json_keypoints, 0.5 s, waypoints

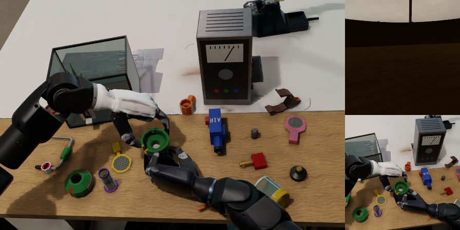R 438 30 32, 81 55 -21, -56 83 0, 47, tips -18 69 182, -20 138 190, -26 87 129, -44 91 126, -64 96 121. L 446 40 75, -40 -29 -87, 57 -82 1, 58, tips 9 85 159, 9 168 163, 19 114 109, 36 109 105, 54 114 103. Camera 12 -189 710, 60 23 -76, 19 -97 -14
{"right": {"points": [340.8, -35.4, 57.5, 456.9, 2.1, 31.8, 419.3, 58.1, 32.1], "thumb": [-18.4, 68.7, 181.6], "index": [-20.1, 138.0, 190.2], "middle": [-26.3, 87.1, 128.5], "ring": [-43.8, 90.8, 126.4], "little": [-64.5, 96.0, 121.0]}, "left": {"points": [493.7, 73.9, 179.4, 467.9, 7.6, 75.2, 423.9, 71.6, 74.4], "thumb": [9.0, 85.0, 158.7], "index": [8.6, 167.9, 163.1], "middle": [19.4, 114.2, 109.3], "ring": [36.5, 109.4, 105.3], "little": [54.0, 113.6, 103.0]}}

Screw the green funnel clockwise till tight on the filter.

{"right": {"points": [335.8, -35.6, 46.7, 438.1, 21.0, 17.9, 427.0, 37.6, 17.8], "thumb": [-18.4, 68.4, 181.6], "index": [-20.1, 137.8, 190.2]}, "left": {"points": [492.5, 71.8, 177.5, 470.9, -2.0, 72.9, 415.9, 80.4, 73.1], "thumb": [8.6, 81.5, 158.6], "index": [7.9, 176.2, 161.4], "ring": [36.5, 109.4, 105.2]}}
